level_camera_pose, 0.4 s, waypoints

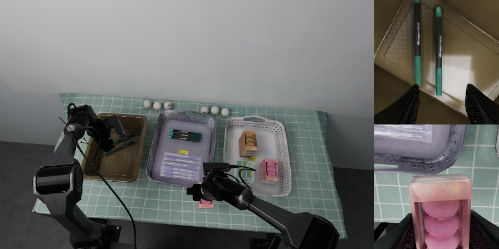R 80 849 189, -5 100 5, 100 5 2, 51. L -299 872 404, 15 99 7, 47 -1 -88, 46. Camera 980, 1 87 49, 100 -2 0
R520712297495600505600505502051 L425718351515599507547499412046

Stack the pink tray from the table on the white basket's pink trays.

R560709314499600507600501499038 L425718351515599507547499412045
